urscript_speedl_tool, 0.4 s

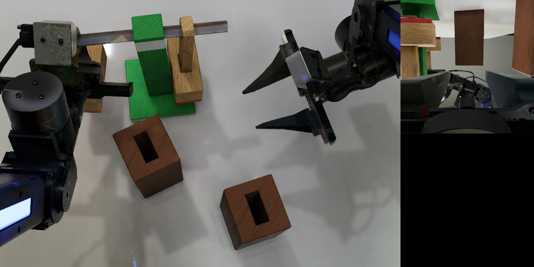R 81 668 240, -92 26 -30, 30 -1 -95, 51. L -171 627 310, 2 42 91, -100 -4 4, 16. Camera 802, 0 96 29, 100 0 0

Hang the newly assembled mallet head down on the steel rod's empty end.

speedl(in_tool([0.000, 0.000, 0.000, 0.00, 0.00, 0.00]), a=5) # right
rq_move(98) # right
speedl(in_tool([-0.002, -0.068, 0.007, -0.29, 0.01, -0.12]), a=5) # left
rq_move(255) # left
